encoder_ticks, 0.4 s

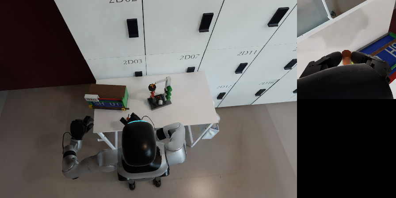R joints -49 -20 102 -2 -40 54 -38, 258 88 71, 50 40 -77, 19 81 55, 15, tips -14 74 125, -14 98 123, -50 44 58. L joints 10 68 -20 26 32 -40 70, 246 287 127, 63 -46 -62, 54 -31 78, 16, tips 8 71 122, 9 94 127, 46 41 54. Camera -126 -34 1085, 46 -1 -89, -7 -100 -2
1494,1822,3208,2026,1589,2668,1617,15,-14,74,125,-14,98,123,-50,44,58,2159,2825,1824,2345,2407,1597,2850,16,8,71,122,9,94,127,46,41,54

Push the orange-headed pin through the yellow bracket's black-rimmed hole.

1495,1882,3157,2173,1632,2549,1523,0,-14,74,125,-14,98,123,-50,44,58,2159,2825,1824,2345,2407,1597,2850,22,7,72,122,9,94,127,46,41,54
